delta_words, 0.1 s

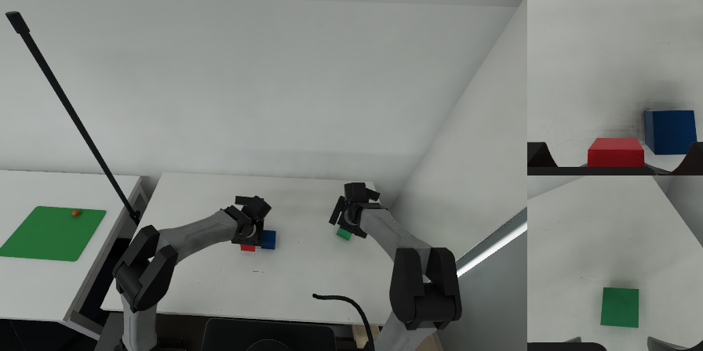R 307 770 481, 23 83 51, 88 4 -47, 74. L -41 791 435, 4 87 49, 99 1 -10, 46. Camera 853, 1 72 69, 100 -2 0

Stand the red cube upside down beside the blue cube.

R right 8 down 12 away 4 tipnear 5 cw 2 close 1 L left 1 down 2 away 12 tipaway 0 close 43
